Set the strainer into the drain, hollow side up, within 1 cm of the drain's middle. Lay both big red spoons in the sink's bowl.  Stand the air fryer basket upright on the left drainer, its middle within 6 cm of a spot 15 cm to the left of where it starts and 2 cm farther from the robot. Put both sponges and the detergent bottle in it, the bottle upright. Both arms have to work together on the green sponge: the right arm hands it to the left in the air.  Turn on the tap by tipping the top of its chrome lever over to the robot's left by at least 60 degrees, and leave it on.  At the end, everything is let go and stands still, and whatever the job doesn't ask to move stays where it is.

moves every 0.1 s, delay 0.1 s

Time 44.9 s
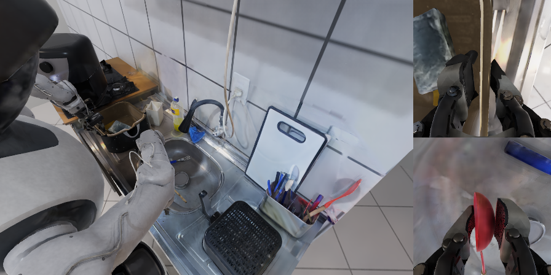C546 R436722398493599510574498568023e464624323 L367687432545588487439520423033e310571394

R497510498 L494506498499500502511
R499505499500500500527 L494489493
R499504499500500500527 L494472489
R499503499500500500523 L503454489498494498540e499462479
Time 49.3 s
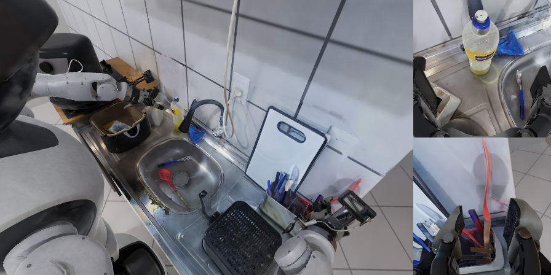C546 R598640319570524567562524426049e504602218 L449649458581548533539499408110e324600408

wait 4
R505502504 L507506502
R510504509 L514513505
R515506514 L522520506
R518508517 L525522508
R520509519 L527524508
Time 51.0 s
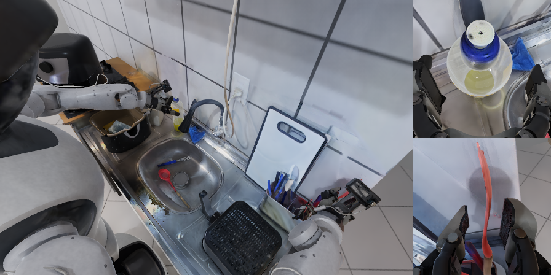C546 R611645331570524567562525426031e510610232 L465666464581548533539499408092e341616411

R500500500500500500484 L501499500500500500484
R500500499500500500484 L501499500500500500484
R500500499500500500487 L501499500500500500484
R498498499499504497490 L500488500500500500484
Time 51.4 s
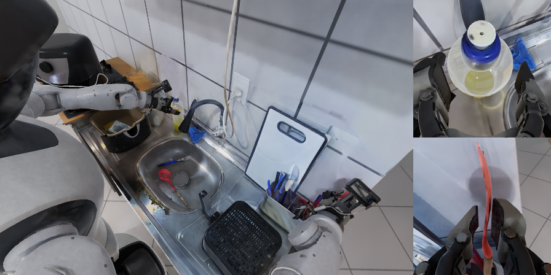C546 R611645331570524567562525426009e510610232 L466665464581548533539499408070e340615411

R495495498498507495492 L500477500500500500484
R490493499498509493495 L500456501501500499484
R489492498497510492495 L500443501501500498492e491489502
R487493500497511492491 L499433500502500498492e492488502
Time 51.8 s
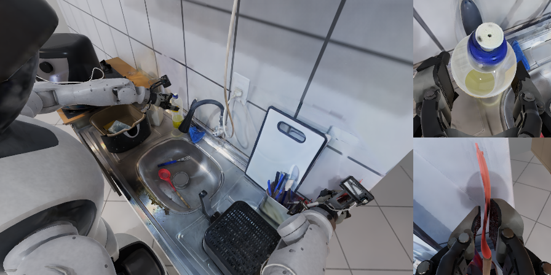C546 R609642329581519555553517417009e510610231 L465653463580550533538499408067e339612412

R487493499497512492491 L498431499501500498492
R488494500497513493491 L498441499
R489494500498514493492 L499450501
R490495500498514493491 L500473500
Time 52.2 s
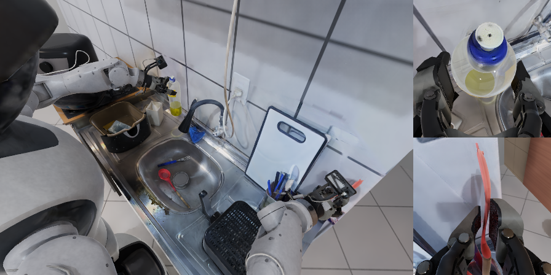C546 R606639327592511537536509407009e510612234 L464632462581549533538498408067e337608412

R491495501498514494492 L501487501
R492496501499512495492e500518518 L500497501
R493496502500510496492e503507515 L500497501
R495500500500508498492 L500497501
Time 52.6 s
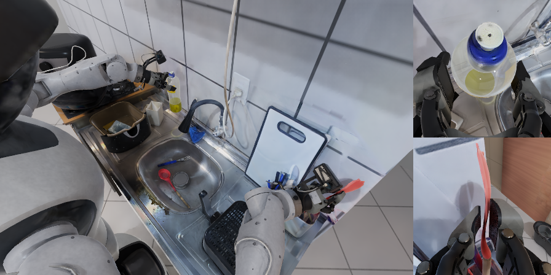C546 R603637325598505518518506402009e512614240 L464629462581548533538499408067e337606413

R497497502498505497492e517461519 L500497501
R500489502498502496492 L500498500
R502491502499501497491 L500498500
R501497500
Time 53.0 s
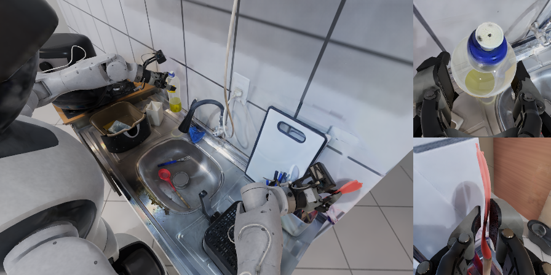C546 R602636325599503514514505401009e515607245 L464629462581548533538499408067e337606413

hold
hold
R500499499499500500507
R500498499
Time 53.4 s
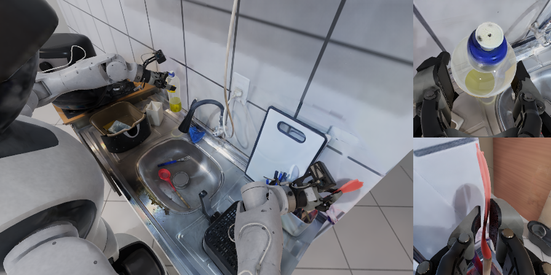C546 R602636325599503514513504401009e515606245 L464629462581548533538499408067e336606413

R501495499
R501494499501500500500
R501493499
R500494499
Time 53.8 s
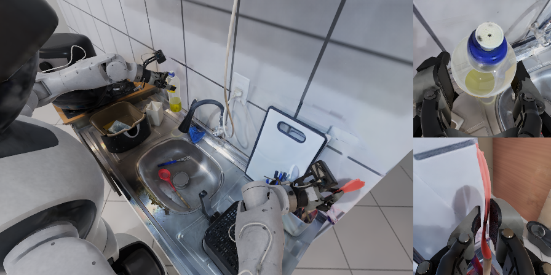C546 R602634325599503514513504401009e516605245 L464629462581548533538499408067e336606413

R500495500
R500495499
R500494499501500499500
R501494499
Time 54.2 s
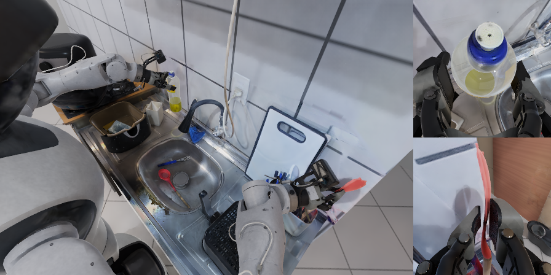C546 R602632325599502513513505401009e516603245 L464628462581548533538499408067e336606413

R501495499e502490502
R500494499e502488502
R500492501
R500493501501499499500
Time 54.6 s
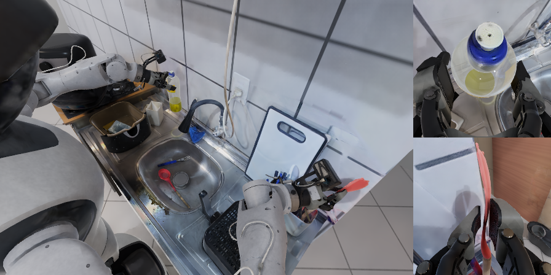C546 R603631324599502513513506401009e516601245 L464628462581548533538499408067e336606413

R500494500
R500496499
R500495499501498499500
R500495499501496499500e500488495
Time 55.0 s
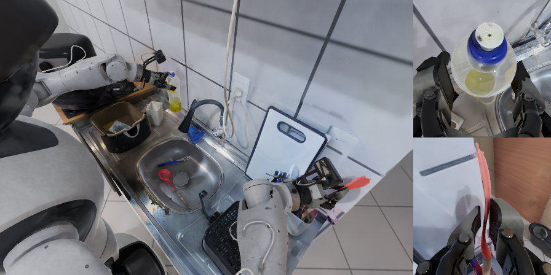C546 R603629325599501515515507401009e516600244 L464628462581548533538499408067e336606413

R500496498e500488497
R500493498501497499500
R500492499503495499500
R500495497502497499500
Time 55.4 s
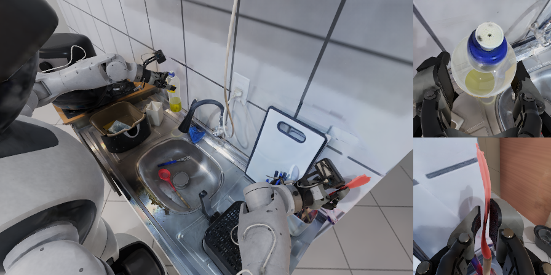C546 R602627325598500521521509403009e516597241 L464628462581548533538499408067e336606413

R500496496501497499500
R499495498501495500500
R501496497501497500500
R501494498501497499500
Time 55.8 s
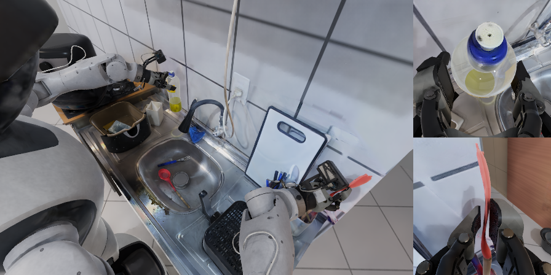C546 R602626324597500525525511404009e515595238 L464628462581548533538499408067e336606413

R500494499501496499500e498492494
R501496497e499492495
R501494498501498499500
R500493500501496499500
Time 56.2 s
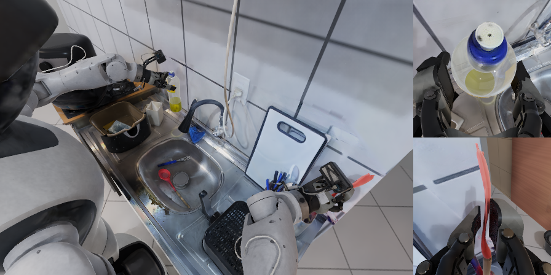C546 R602624324595498530530512405009e514594236 L464628462581548533538499408067e336606413

R500496499
R500496498
R500495500501498500500
R500495500
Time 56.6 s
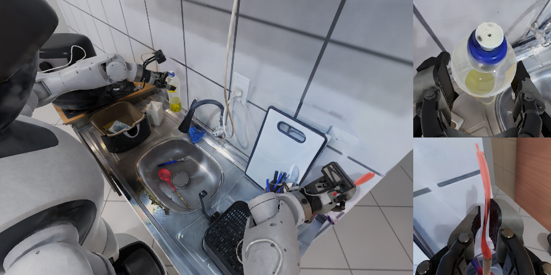C546 R602622324595498533533512406009e514593234 L464628462581548533538499408067e336606413

R501495498
R500495499
R500495499
R500496500
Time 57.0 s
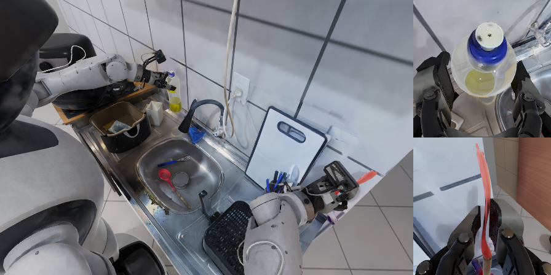C546 R603620323594498533533513407009e513593233 L464628462581548533538499408067e336606413

R500497500500499500500
R500497500
hold
hold
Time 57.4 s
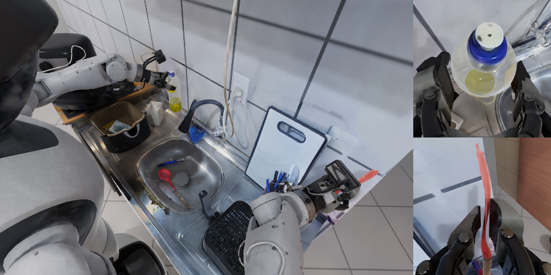C546 R603620323594498534534513407009e513592233 L464628462581548533538499408067e336606413

hold
hold
R500491500500498499490 L481500504500497500490
R500483500501497499491 L463500508500495500490
R501472498502496499491 L442501513501493501490
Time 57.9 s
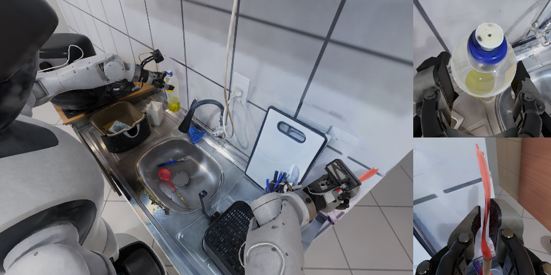C546 R603618324593497536536513408009e512592232 L460628463581547535540498409067e332603411

R501467499501495499492 L433502514500492502490
R502463497501495498492 L427503515500491503490
R501463497501495498492 L427503514501491502490
R497454496500495499492 L426505514500491502490
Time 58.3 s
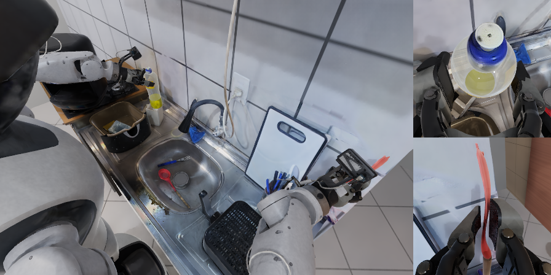C546 R603604324590496544544513411009e509590225 L431626469576546545552498414067e315579400

R494444496498494499492 L425506514499491503490
R493444496499495499492 L425505515500491503490e495449468
R494452495499497499492 L426503515500491502490e499458471
R479476498496494501492 L434519513500491502490
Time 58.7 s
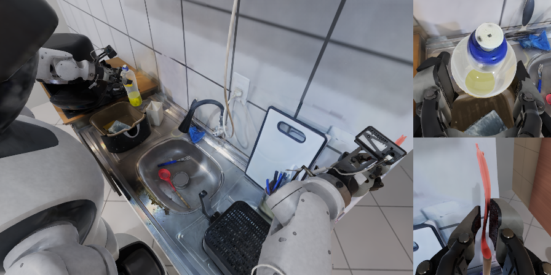C546 R600588323587498550550509414009e505589220 L406626473571547552560499420067e311560389

R464493499493491503492 L443532513500492501490
R448505498490487505492 L467549505498496501490
R439504497488484506492 L486557503
R435503496488484506492 L498562498
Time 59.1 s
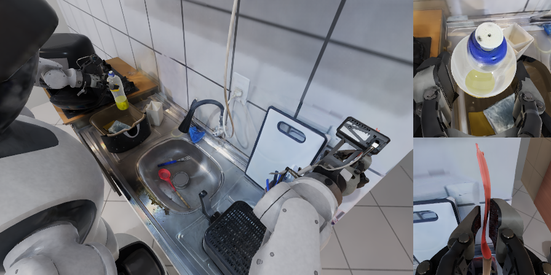C546 R580589324575514565566500424009e498595211 L388642477566547558566500425067e311560388

R436502496488484506492 L498561499
R436506500487484505492e482508486 L498546499
R438507502487484504492e486502489 L498531498
R438520508485482505492 L498516500
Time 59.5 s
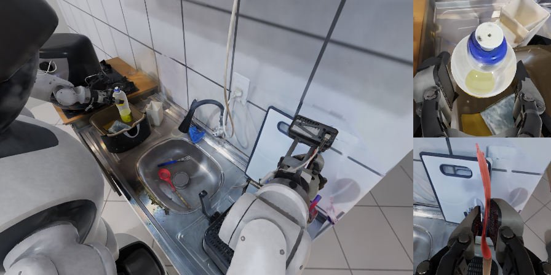C546 R553592324556534576582492443009e492600205 L388660477566548558566499425067e312570395

R440522512485482504492 L498511500
R442524518485482502492 L498507500500500501540
R444525523486481501492 L498506500500500501540
R447530528486480501492 L498505499500500501530
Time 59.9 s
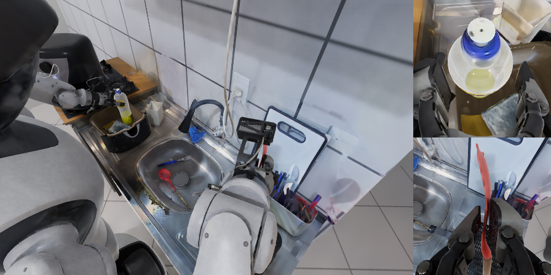C546 R528603330534552578594486468009e493598206 L388662477566548558566499425095e312571396

R449535530485480501492 L498504499499500500511
R449538532485479500492 L490497492
R450538532485479500492 L482491486
R450538532485479500492 L475483479
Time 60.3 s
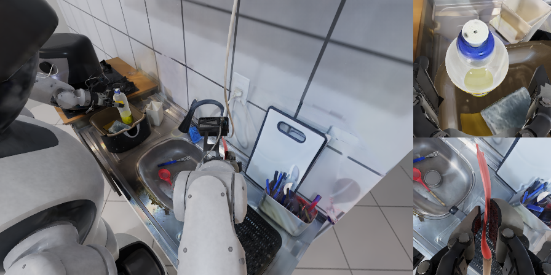C546 R508617341513567573598482499009e502591217 L385659475567547558566499425106e312567394

R451538532485479500492 L472479474499501502500
R451538532485480500492e532490559 L482468465500511502500
R451538532485480500492e529496567 L494460458500520501500
R456532528489483501492 L500464465500519501500e508468480
